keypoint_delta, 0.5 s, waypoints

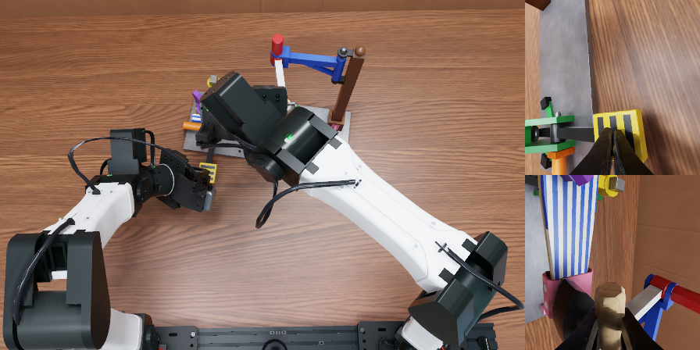R 5 655 347, 0 71 71, -2 -71 71, 16. L -119 858 299, 63 68 37, -22 61 -76, 0. Camera 912, 0 95 33, 100 0 0

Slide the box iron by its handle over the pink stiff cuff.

R525503504511491508511515486 L497513493488510495489512497
